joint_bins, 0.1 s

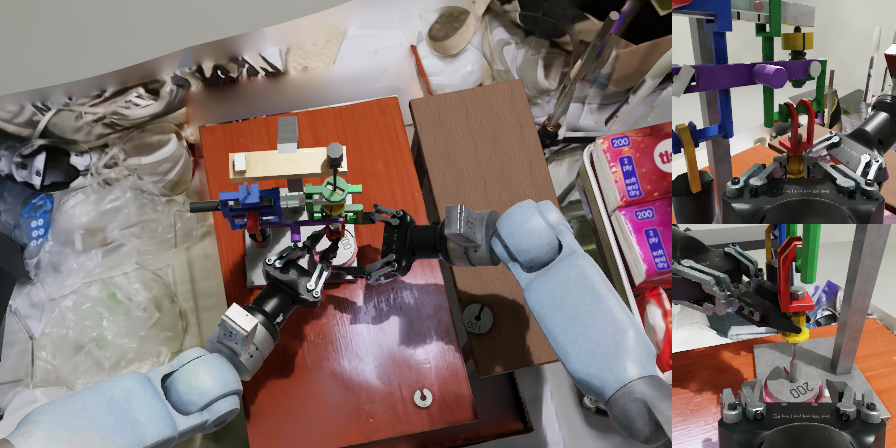R joints -43 62 -2 64 8 6 -54, 472 -46 64, 21 83 -51, 97 -25 1, 70. L joints 23 -52 64 -88 -48 -21 -21, 473 -40 138, 70 -66 -26, -68 -73 0, 18. Camera 108 6 1352, 30 -4 -95, -13 -99 0

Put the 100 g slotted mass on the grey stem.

128 128 128 128 128 128 128 175 128 128 128 128 128 128 128 0
